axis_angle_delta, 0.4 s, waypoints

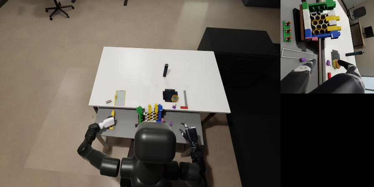R 323 -243 174, 70 55 -46, 58 -6 82, 45, tips -10 79 175, -10 140 187, -17 88 124, -37 96 123, -56 103 119. L 459 333 -47, 90 -2 -44, -2 -100 0, 23, tips -10 97 165, -12 148 168, 6 108 114, 22 106 114, 43 109 112. Camera -90 49 1281, 53 3 -85, 6 -100 1

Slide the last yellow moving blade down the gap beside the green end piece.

right position: 4.1 4.8 3.3; rotation: -0.82 -0.25 0.52 12.5; gripper: 4.2; ring: 0.0 0.0 0.0
left position: 0.2 -0.9 3.7; rotation: 0.31 -0.60 -0.74 1.8; gripper: 0.0; index: 0.0 0.0 0.0
